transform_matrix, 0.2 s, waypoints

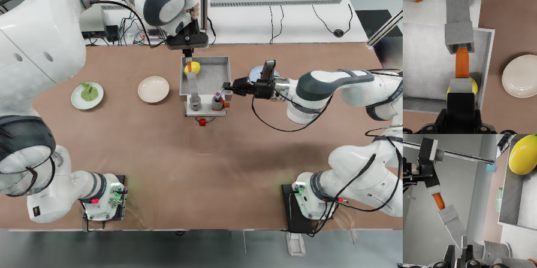R 363 -78 365, 18 98 -12, 21 -16 -96, 13. L 480 75 444, 23 2 -97, -11 99 0, 28. Camera -54 20 937, 35 1 -94, -1 -100 -1
right matrix: 0.961 0.209 0.182 0.363 -0.150 -0.160 0.976 -0.078 0.233 -0.965 -0.122 0.365; gripper: 0.013
left matrix: -0.966 -0.109 0.233 0.480 -0.106 0.994 0.023 0.075 -0.234 -0.003 -0.972 0.444; gripper: 0.028

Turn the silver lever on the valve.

right matrix: 0.961 0.210 0.181 0.364 -0.149 -0.161 0.976 -0.077 0.234 -0.964 -0.123 0.365
left matrix: -0.958 -0.117 0.262 0.508 -0.110 0.993 0.042 0.069 -0.265 0.011 -0.964 0.464; gripper: 0.000
